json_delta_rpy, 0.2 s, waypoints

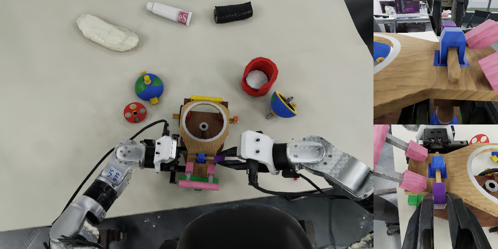R 225 -43 142, 21 83 -53, 97 -23 2, 12. L 233 -11 108, -19 -98 1, -98 19 0, 22. Camera 94 49 686, 37 -5 -93, -13 -99 0

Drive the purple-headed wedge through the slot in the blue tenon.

{"right": {"position": {"x": -0.1, "y": 0.1, "z": -0.1}, "grip": 0.00}, "left": {"position": {"x": -0.1, "y": 0.0, "z": 0.0}, "rotation": {"roll": -0.1, "pitch": -0.1, "yaw": -0.1}, "grip": 0.00}}
